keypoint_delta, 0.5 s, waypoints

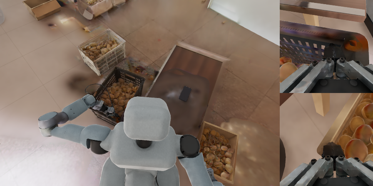R 456 1335 135, -10 80 59, 98 -1 18, 0. L -157 1253 488, 76 62 -20, -25 0 -97, 0. Camera 1520, 1 86 50, 100 -1 0

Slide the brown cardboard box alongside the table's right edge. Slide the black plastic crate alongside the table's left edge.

R474499511487496501487498502 L530496490504491492505491491
